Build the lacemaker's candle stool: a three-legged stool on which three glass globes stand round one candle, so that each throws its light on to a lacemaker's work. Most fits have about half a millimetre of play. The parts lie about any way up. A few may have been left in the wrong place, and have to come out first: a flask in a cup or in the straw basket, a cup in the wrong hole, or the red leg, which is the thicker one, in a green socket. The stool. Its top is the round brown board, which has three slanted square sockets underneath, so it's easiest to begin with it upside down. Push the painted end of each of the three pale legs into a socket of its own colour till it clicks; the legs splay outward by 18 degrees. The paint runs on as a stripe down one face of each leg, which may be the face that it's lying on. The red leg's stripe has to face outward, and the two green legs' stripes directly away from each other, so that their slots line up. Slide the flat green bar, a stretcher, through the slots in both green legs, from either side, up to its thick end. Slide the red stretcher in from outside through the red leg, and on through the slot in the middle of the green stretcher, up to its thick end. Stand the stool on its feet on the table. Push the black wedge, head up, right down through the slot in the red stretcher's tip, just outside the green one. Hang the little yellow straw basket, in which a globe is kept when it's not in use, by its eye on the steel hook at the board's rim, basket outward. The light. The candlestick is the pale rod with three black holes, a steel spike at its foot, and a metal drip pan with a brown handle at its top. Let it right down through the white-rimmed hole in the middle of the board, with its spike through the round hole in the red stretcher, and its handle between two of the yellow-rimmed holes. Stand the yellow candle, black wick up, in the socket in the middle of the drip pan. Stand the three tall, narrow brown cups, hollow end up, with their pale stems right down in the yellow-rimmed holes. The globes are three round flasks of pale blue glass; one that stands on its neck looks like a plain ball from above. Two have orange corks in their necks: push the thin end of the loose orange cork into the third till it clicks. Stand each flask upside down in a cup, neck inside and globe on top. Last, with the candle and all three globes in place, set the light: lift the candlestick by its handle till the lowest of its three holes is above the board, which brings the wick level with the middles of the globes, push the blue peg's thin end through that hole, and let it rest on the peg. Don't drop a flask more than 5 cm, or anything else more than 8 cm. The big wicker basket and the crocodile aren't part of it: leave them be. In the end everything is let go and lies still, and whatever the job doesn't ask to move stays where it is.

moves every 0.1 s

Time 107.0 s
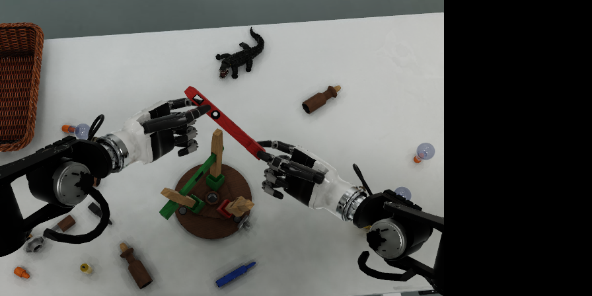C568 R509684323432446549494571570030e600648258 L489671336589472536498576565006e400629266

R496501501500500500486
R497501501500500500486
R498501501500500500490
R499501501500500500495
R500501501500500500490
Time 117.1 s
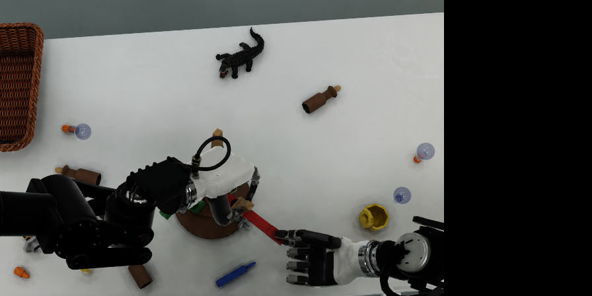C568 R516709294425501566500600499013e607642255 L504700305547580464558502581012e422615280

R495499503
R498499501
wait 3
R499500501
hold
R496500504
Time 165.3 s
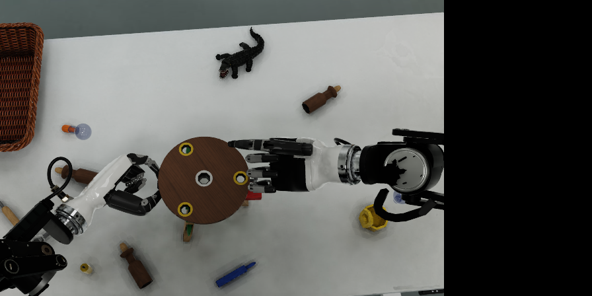C568 R498666318418459541474589538020e594612279 L470704315597524502496506600011e399631264

L514501499
L513500499e498510494
L511500500e496511492
L502506496
L502503497
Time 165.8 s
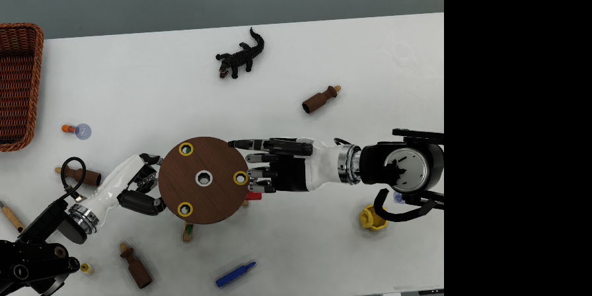C568 R498666318418459541474589538020e594612279 L474704315597524502496506600011e399634263

L503503499500500503492
L504506500500500505492
L507506500500501505492e501504499
L506507499499501506492e501505498
L502507497498500503492
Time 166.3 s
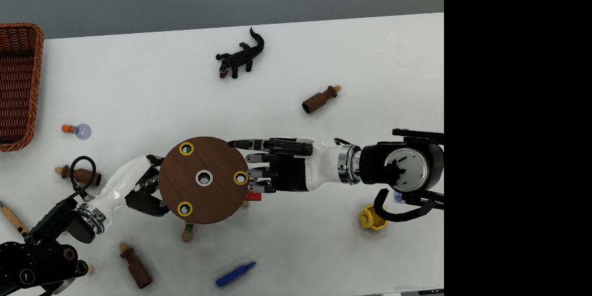C568 R498666318418459541474589538020e594612279 L476707315595532501496506600011e400635264

L503505499500500503492
L503506500500500504492
L503506500500500504492
L503505500500500504492e500505498
L503504499500500504492e499506496
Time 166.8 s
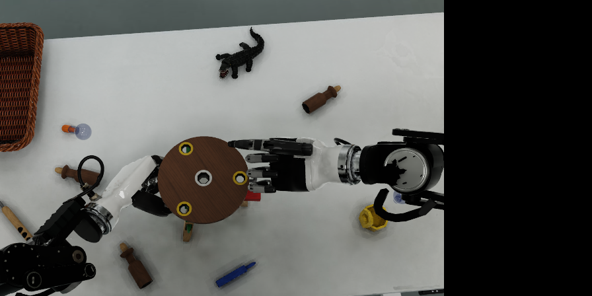C568 R498666318418459541474589538020e594612279 L477710316592540502496505600011e402636264

L501506497
L501505498
L501504500
L501504500
L501504500e497509492
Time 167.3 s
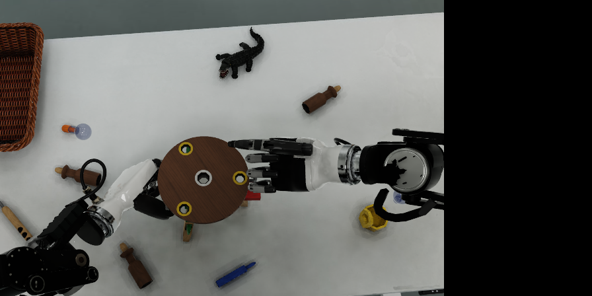C568 R498666318418459541474589538020e594612279 L477712315591540502496505600011e402638264

L501504499e496510490
L497509497498500501492
L498507498
L500502500
L500503500e497508492
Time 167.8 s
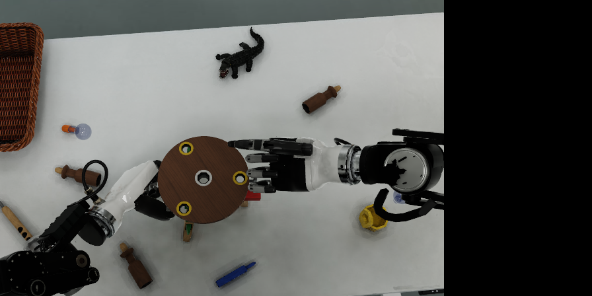C568 R498666318418459541474589538020e594612279 L478714315591541501496505600011e401641261

L500504500e497510490
L497509496
L499506498
L500503499
L499503499e499504496
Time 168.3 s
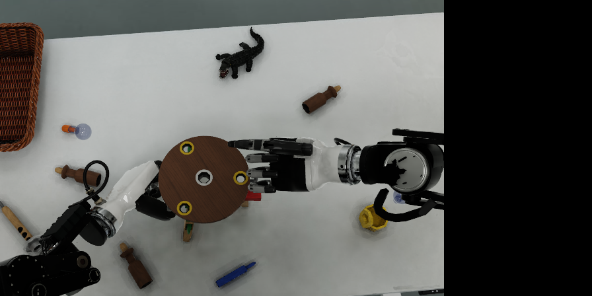C568 R498666318418459541474589538020e594612279 L478715315591541501496505600011e401643259

L499503499e499504496
L499503498
L499503498
L499503498
L499502498
L499502498
L499502499
L499502499
L499502499
L499502499
L499502499
R508505499505497496500 L498502498500500501514
R515510497509494492500 L498501498500500501511
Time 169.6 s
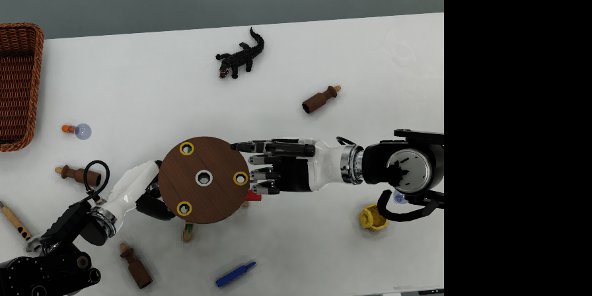C568 R500667317415460536476588541020e595611279 L477716315591541501496506600013e400644258

R526518497515491486500 L498500498499499501516
R534523495521488482500 L501496500500500499514
R539524496523488481508 L500494501501500499508e495505491
R539524495523487481508 L498494501e494505489
R539524495523487480510 L490493496
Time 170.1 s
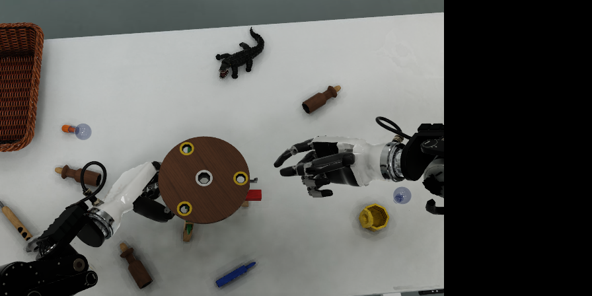C568 R518680313401485501490571569027e600607275 L476715314591542502495507600024e398644255

R539524494523487480508 L485484499
R538524493523486481510e512496487 L483480502
R538525493523486481508e512498487 L485481503
R539526493522487481509 L492488503e491497491
R538526492522487480507 L498493503e496503492
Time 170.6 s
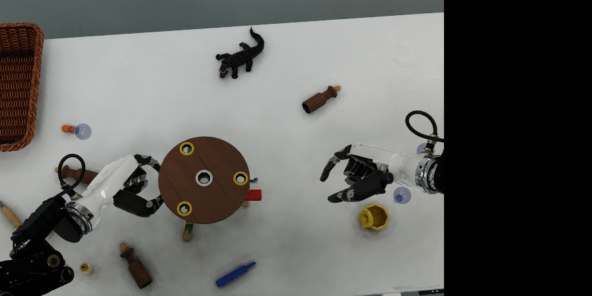C568 R539694309407528476488539591038e604604270 L469708315591542502495506600024e393640252

R538524492523487480506 L500501497
R537524491523487481505 L501498499
R537525491522487481500 L502497501
R536526490520487481500 L502497501
R528520492515491486500e506511494 L502497501
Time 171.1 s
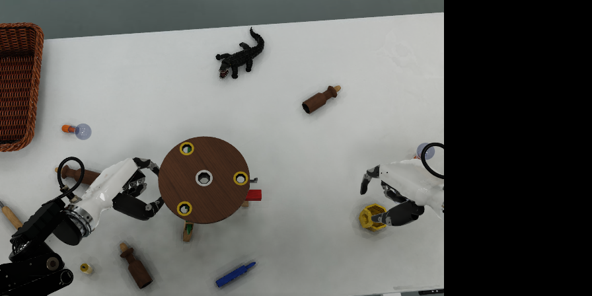C568 R557706305431568475471505596041e606605267 L469709314591542502495507600025e392641251

R519515493510494490500e508513491 L502497501
R513509496505498495500 L502496501e499504495
R505504498 L502496501e499504495
L501501497
hold
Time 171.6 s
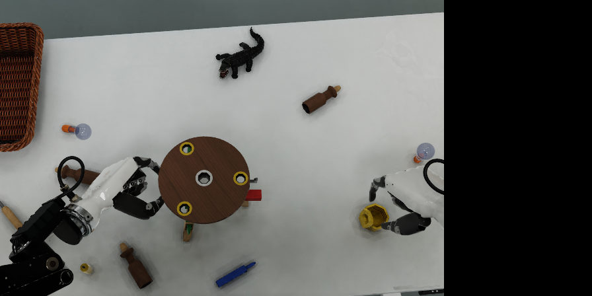C568 R561710303436574477468501595041e608609265 L469708314591542502495506600025e392641250

hold
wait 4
R498506500
R496513500
R496516498
R497515498e504518495
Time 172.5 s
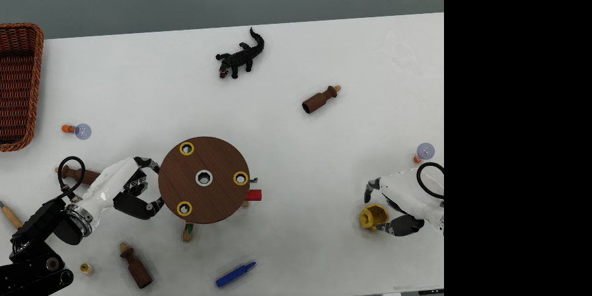C568 R559714304436574477467500594041e607612267 L470708314591541502495506600025e392641250

R498513498e507518491
R504512496
R502510497
R499508499
R499507499e504511493
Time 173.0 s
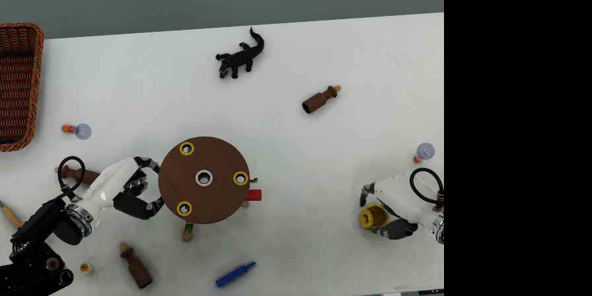C568 R559718304436574477467500594041e608618266 L470708314591541502495506600025e392641250

R499506499e506511490
R503506498500502500487
R501504499500501500487
R500502501500500500489
R500501501500500500494
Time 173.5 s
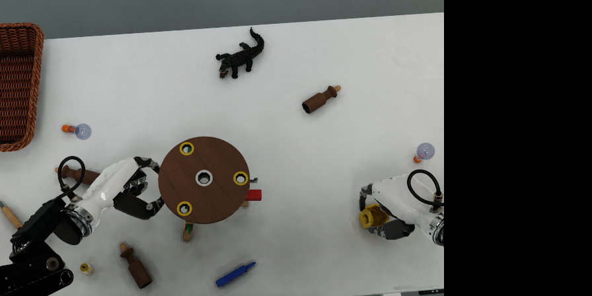C568 R559720304436573478468500595029e609621263 L470708314591541502495506600025e392641250

R500501500500500500473e503504494
R500501500500500500475e503503494
R503502498499501499477
R502501499499501499477
R502501499499501499477
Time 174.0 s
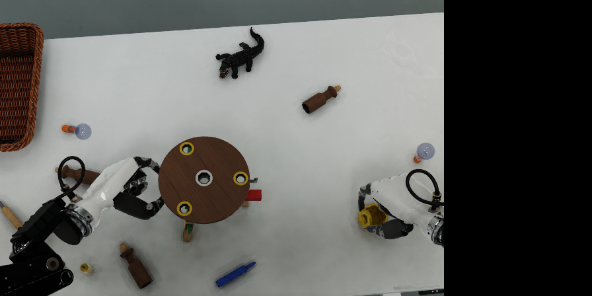C568 R558720304436573478468500595027e610622262 L470708314591541502495506600025e392641250

R502501499
R502500499
R502500499
hold
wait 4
R500493500 L492493500496499498500
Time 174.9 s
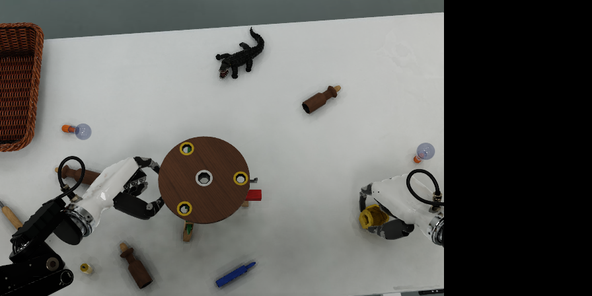C568 R558720304436574478468501595027e610621262 L469707314591541501495507600025e391640249

R500485500 L484485500491498496500
R492471504499500504490 L474471502484495492510
R485462505497500507490 L469462503479494489510
R472454510495500512490e507483489 L475455504476493489518
R463452512492501516490e504489493 L483451505474492488516
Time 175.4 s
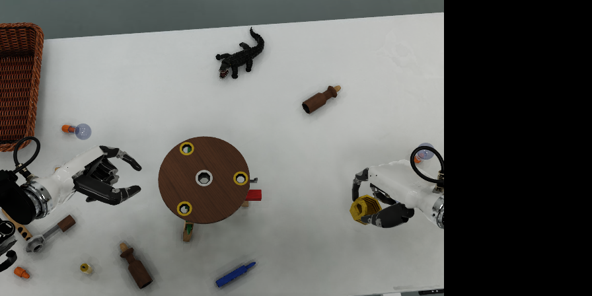C568 R550703305427562473469505595027e612613259 L459690314598522499490546588041e384628246

R458454512491501519490 L501448507475493487518
R455455513490501519490 L512451508475493488513
R453457513490501519490 L527454508478495488509
R451457513490500520490 L535457509480495489505
R450461512489500521490 L532469506485496492500
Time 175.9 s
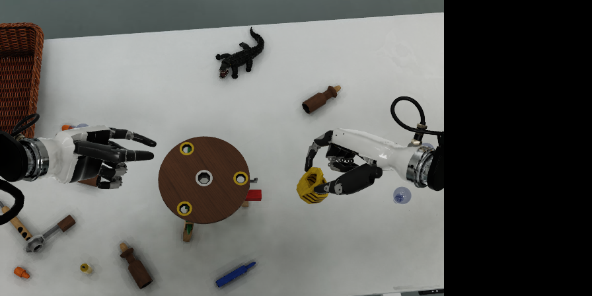C568 R526680311409525466469514594027e610613263 L469667317600501507495581559056e386620252

R448462513489501522490 L525479505491498494500e511486519
R446465512488500522490 L513490503495499497500e507483512
R445466512488500522490 L504489506
R445469512488501522490 L501496503
R445473510488500522490
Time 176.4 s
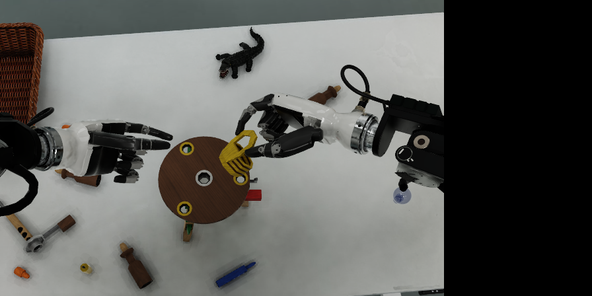C568 R499662319407479469464521591027e600620274 L474663318600498508497584554056e388615257

R456481507490500517490e476527515 Le502487503
R467488504493500513490e480523510 Le502484503
R484496502496500507490 L500492504
R494499500 L500496502
hold
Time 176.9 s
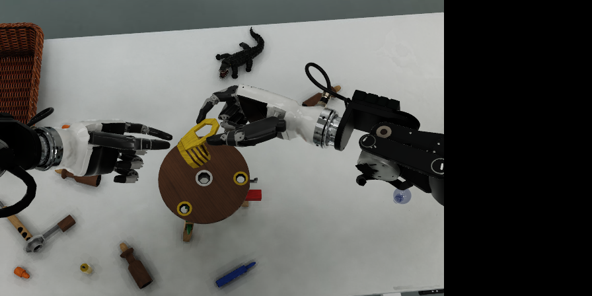C568 R488658320412463471461524589027e593627279 L474664318600498509497584554056e389612258

hold
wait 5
L504501498
L508501497499500499500
L510502496498500499500
L507502497e505491506
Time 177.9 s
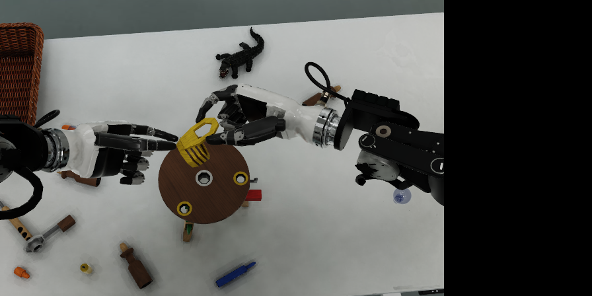C568 R488657320412462471461523589027e592628279 L476665317600497509497586552056e390612258

L507501497e505489506
L509494501
L508499499
L507501497499501500500
L506501497
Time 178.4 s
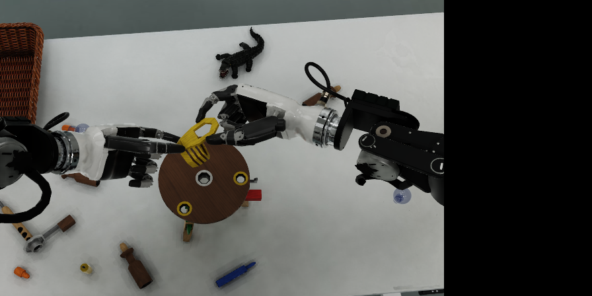C568 R488657320412462471461523589027e592628279 L480664317600497509498585552057e391609261

L505501498e505492505
L505501499e505490505
L507495500
L505498498
L504501498
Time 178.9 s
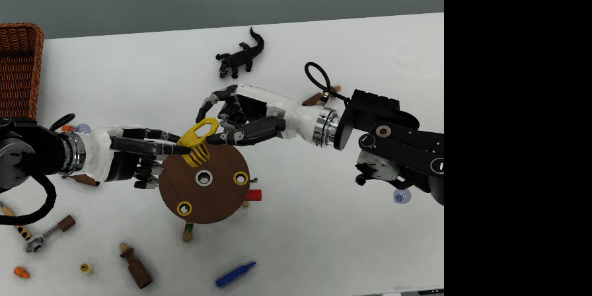C568 R488657320412462471461523589027e592628279 L481665316600497508498586552057e393607262

L504501499
L505501498
L505501498e504494503
L505500498e504493504
L506497499
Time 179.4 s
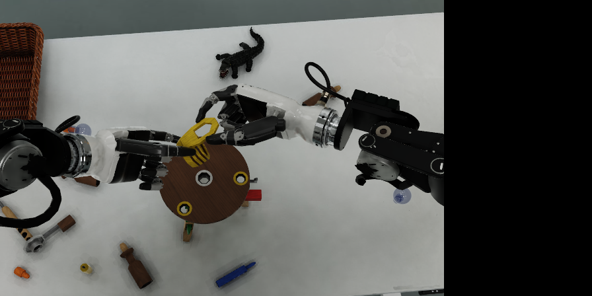C568 R488657320412462471461523589027e592628279 L483665316600497509498586552057e394606263

L505499498
L502501499499500500488
L501501500499500500488
L500501501500500500489
L501501501500500500493
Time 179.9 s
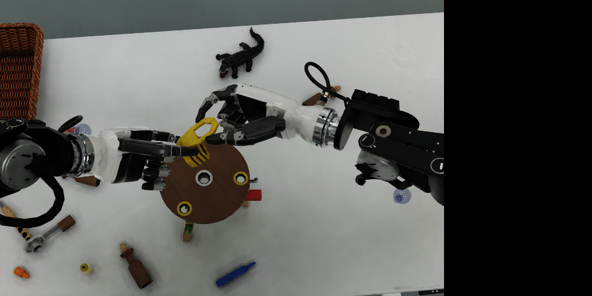C568 R488657320412462471461523589027e592628279 L484665316600497509498586551046e395606264

L501500500500500500460
L501500499500500500460e502495501
L501500499500500499460e502495501
L501499500501501500460
L501499500501500500460
